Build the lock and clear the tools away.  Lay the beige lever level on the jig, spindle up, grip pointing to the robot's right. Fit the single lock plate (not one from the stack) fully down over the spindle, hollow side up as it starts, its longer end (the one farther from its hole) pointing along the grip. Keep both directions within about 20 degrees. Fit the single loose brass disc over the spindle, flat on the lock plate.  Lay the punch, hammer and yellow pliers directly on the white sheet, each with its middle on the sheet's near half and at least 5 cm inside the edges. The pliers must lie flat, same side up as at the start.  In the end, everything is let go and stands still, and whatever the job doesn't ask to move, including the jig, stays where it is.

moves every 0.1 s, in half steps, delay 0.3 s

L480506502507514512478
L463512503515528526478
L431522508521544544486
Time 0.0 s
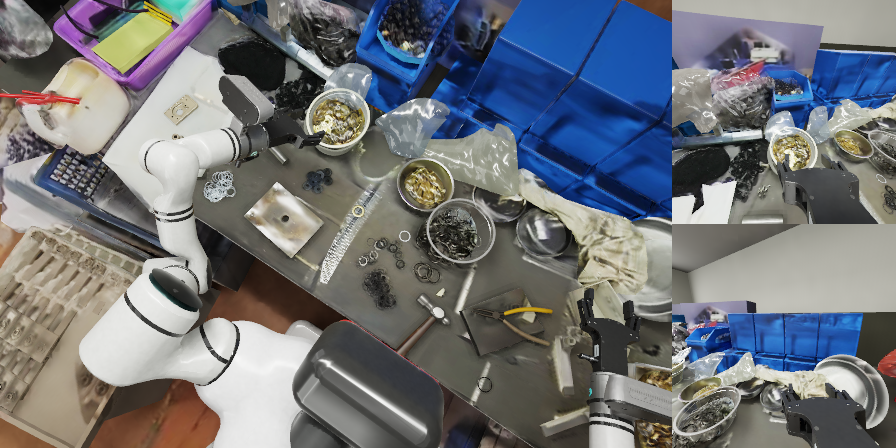C574 R623686272531526592595497469064e550679178 L486690360561560553567497426065e432675279

L413528509528556556500
L392528514528556560500
L387532512526556561500
L377534516524556562500
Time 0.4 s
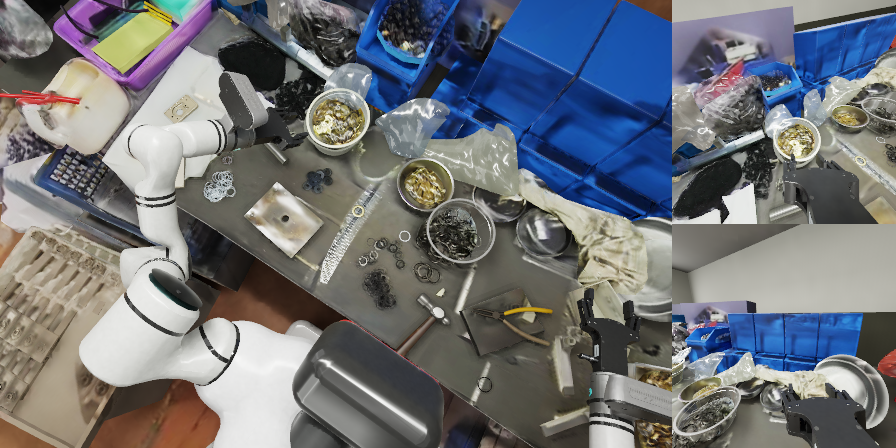C574 R623686272531526592595497469064e550679178 L471695362556571543531531410044e420668284

L373536516522554561500
L371534517517556557500
L370536515513558557500
L373532516507562556500
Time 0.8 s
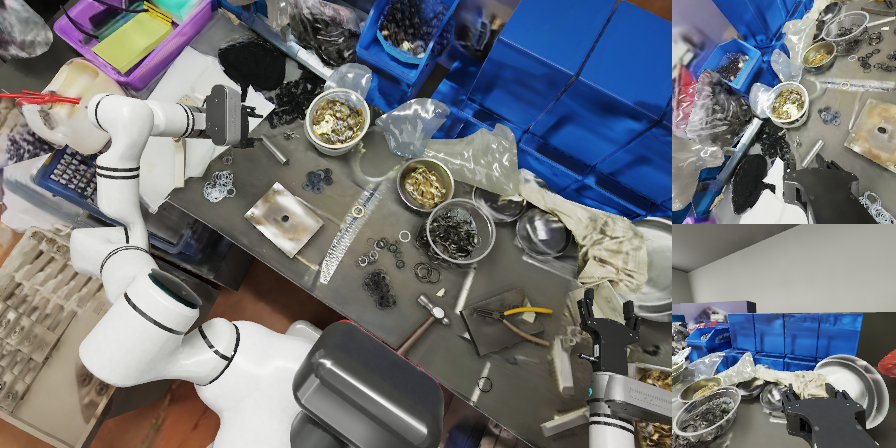C574 R623686272531526592595497469064e550679178 L450702364540584537480548415044e410659288

L375532515502566555500
L383528517499568549500
L390526518497570546500
L412524516496562537500
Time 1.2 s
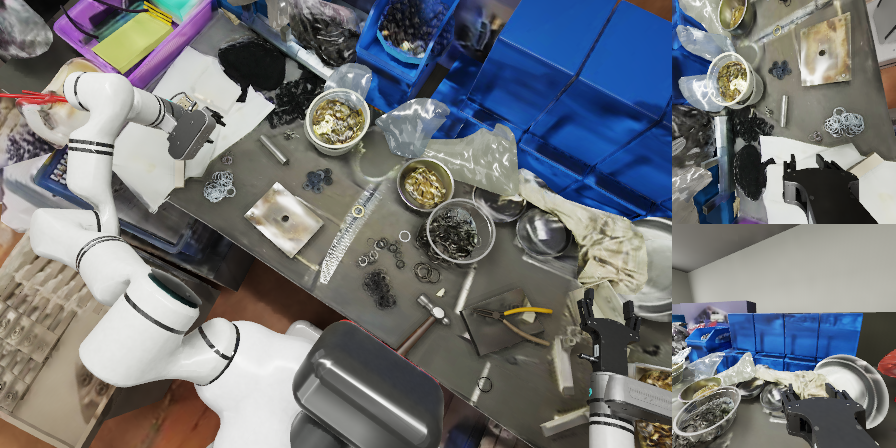C574 R623686272531526592595497469064e550679178 L424711366519594528426532442044e404648293

L432524514494552529500
L461522509495538519500
L482516508498524513500
L493508504499512505500
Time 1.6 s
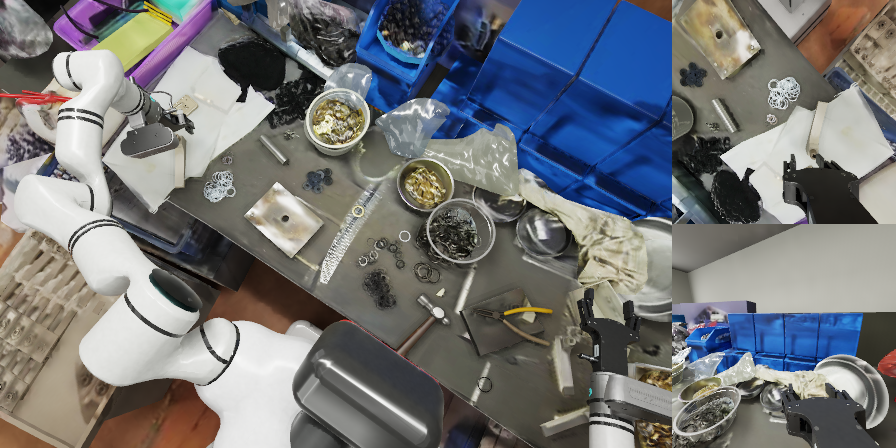C574 R623686272531526592595497469064e550679178 L404717368503598519401506484044e405640300

L498504501
hold
hold
hold
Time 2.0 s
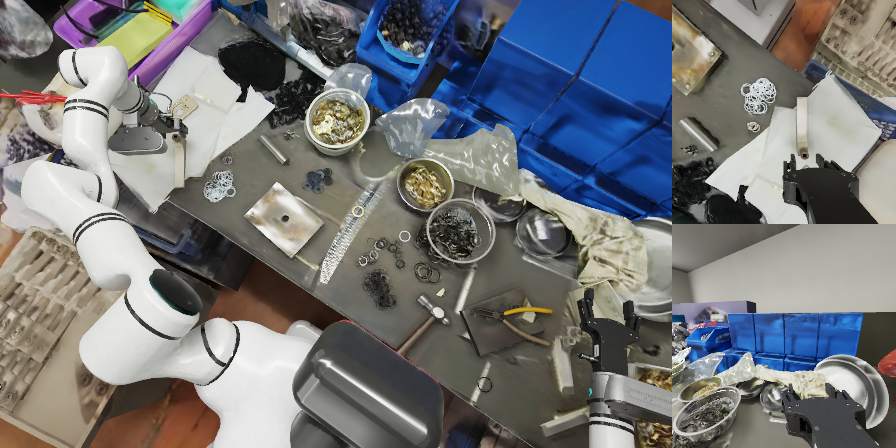C574 R623686272531526592595497469064e550679178 L402719369500599517400501494044e407639302

hold
L498522497
L496546493
L496558486
L499556487498498501500
L500542493
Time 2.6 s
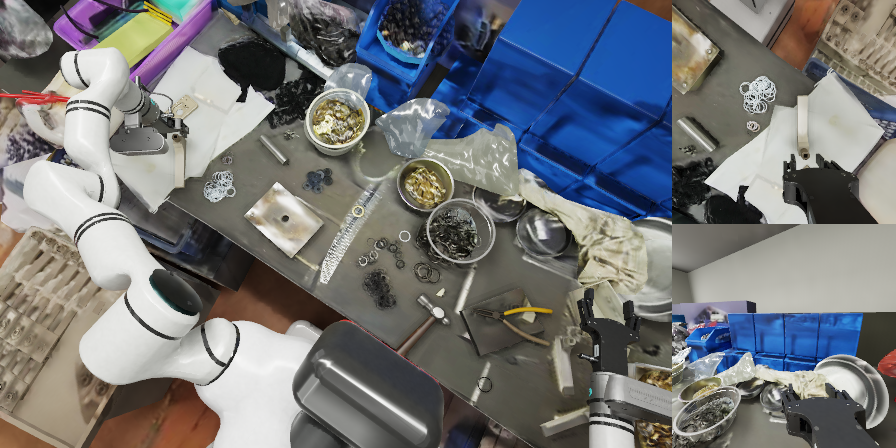C574 R623686272531526592595497469064e550679178 L401723369499598518400500495044e408641302

L501528497
L501512502500500500465
L502506499500500500465
L502502499500500500477
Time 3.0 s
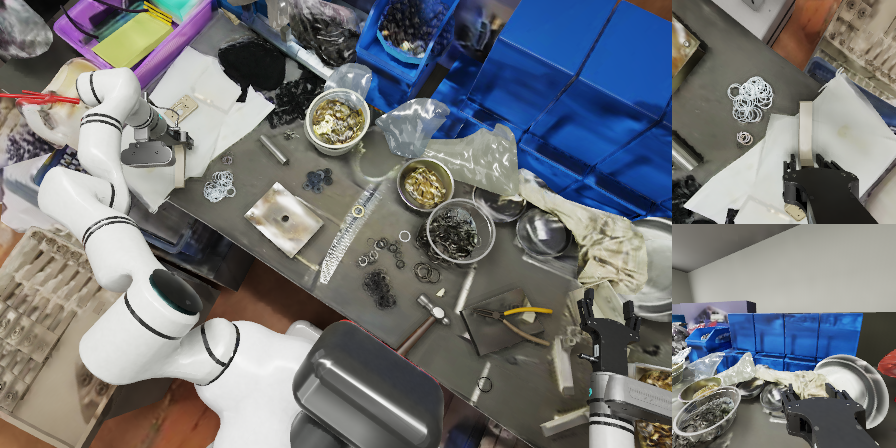C574 R623686272531526592595497469064e550679178 L401732367499599517400500494044e409644302

L500502500500500500488
L500502500500500500488
L500502500500500500488
L500474500
